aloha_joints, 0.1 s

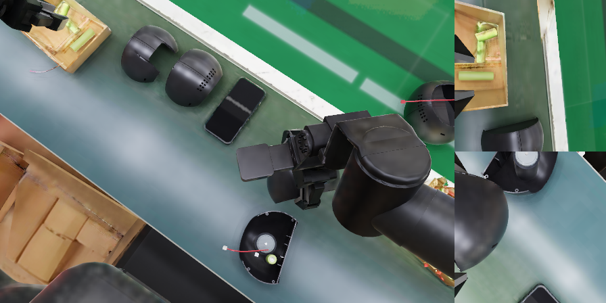R joints -83 -28 105 -113 -4 37 66, 344 -14 123, -10 7 -99, 68 73 -2, 94. L joints -45 105 -75 -106 87 27 -4, 332 544 134, 45 -5 -89, -11 -99 0, 32. Camera 169 10 833, 19 14 -97, 58 -82 0
[-0.787, 1.830, -1.316, -1.849, 1.524, 0.477, -0.064, 0.30, -1.446, -0.492, 1.835, -1.967, -0.065, 0.648, 1.149, 0.89]

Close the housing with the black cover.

[-0.787, 1.830, -1.316, -1.849, 1.524, 0.477, -0.064, 0.30, -1.494, -0.535, 1.882, -2.062, -0.014, 0.541, 1.172, 0.60]
